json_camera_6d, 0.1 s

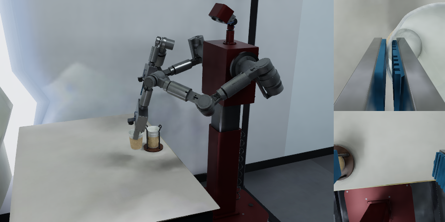R -127 -90 2043, -26 95 17, -20 -23 95, 74. L -147 119 1767, -25 82 52, -6 -55 83, 4. Camera 857, 0 -94 -34
{"right": {"position": [-0.127, -0.090, 2.043], "rotation": [-0.945, -0.214, -0.247, -0.197, -0.229, 0.953], "gripper": 0.074}, "left": {"position": [-0.147, 0.119, 1.767], "rotation": [-0.967, -0.171, -0.189, -0.064, -0.553, 0.831], "gripper": 0.004}}

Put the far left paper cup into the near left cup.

{"right": {"position": [-0.125, -0.088, 2.042], "rotation": [-0.945, -0.213, -0.248, -0.198, -0.229, 0.953], "gripper": 0.074}, "left": {"position": [-0.131, 0.073, 1.778], "rotation": [-0.969, -0.186, -0.164, -0.037, -0.544, 0.838], "gripper": 0.001}}
